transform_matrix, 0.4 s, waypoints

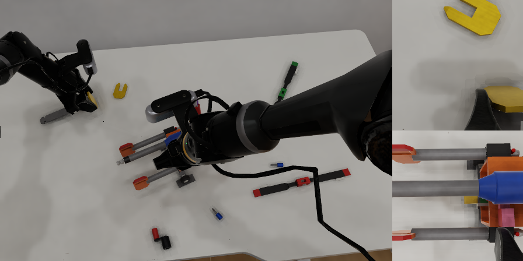R 327 6 124, 39 15 -91, 33 -95 -1, 20. L 541 224 37, 9 -41 -91, -97 -24 1, 44. Camera 19 24 718, 51 -6 -86, -11 -99 0
right matrix: 0.861 0.327 0.390 0.327 0.293 -0.945 0.145 0.006 0.416 -0.011 -0.909 0.124; gripper: 0.020
left matrix: 0.221 -0.971 0.093 0.541 -0.881 -0.240 -0.409 0.224 0.419 0.009 -0.908 0.037; gripper: 0.044

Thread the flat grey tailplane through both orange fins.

right matrix: 0.861 0.326 0.390 0.327 0.292 -0.945 0.146 0.006 0.416 -0.011 -0.909 0.124; gripper: 0.019
left matrix: 0.229 -0.966 0.116 0.545 -0.877 -0.257 -0.405 0.221 0.422 -0.009 -0.907 0.033; gripper: 0.045
